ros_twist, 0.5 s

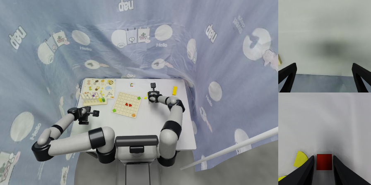R 560 -152 17, 64 5 -76, 7 -100 0, 30. L 288 370 141, 2 -3 -100, -100 2 -2, 89. Camera -152 -3 1250, 51 -2 -86, -4 -100 0

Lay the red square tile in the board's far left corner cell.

right_twist: {linear: {x: 0.001, y: -0.002, z: 0.000}, angular: {x: 0.00, y: 0.00, z: 0.00}}
right_gripper: {position: 0.032}
left_twist: {linear: {x: 0.000, y: 0.000, z: 0.000}, angular: {x: 0.00, y: 0.00, z: 0.00}}
left_gripper: {position: 0.089}
